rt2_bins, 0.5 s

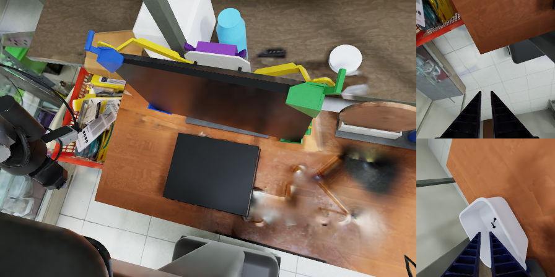R 437 -627 46, 47 -44 -77, -56 53 -64, 16. L 156 340 216, -24 10 -97, -38 -93 0, 17. Camera 179 -173 854, 22 23 -95, 18 -96 -20

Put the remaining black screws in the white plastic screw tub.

0 122 133 146 128 128 128 210 128 128 128 128 128 128 211
